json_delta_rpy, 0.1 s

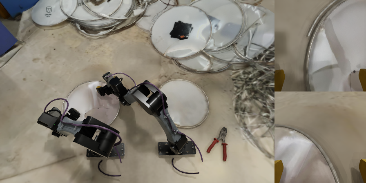R 408 217 30, 65 64 -41, 66 -74 -12, 92. L 158 401 61, 48 20 -85, 73 -63 26, 92. Camera -139 38 966, 46 -2 -89, -3 -100 1

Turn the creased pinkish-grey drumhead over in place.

{"right": {"position": {"x": 0.3, "y": 0.5, "z": -2.2}, "grip": 1.00}, "left": {"position": {"x": 0.2, "y": 0.3, "z": -2.2}, "rotation": {"roll": 0.0, "pitch": 0.1, "yaw": 0.0}, "grip": 1.00}}
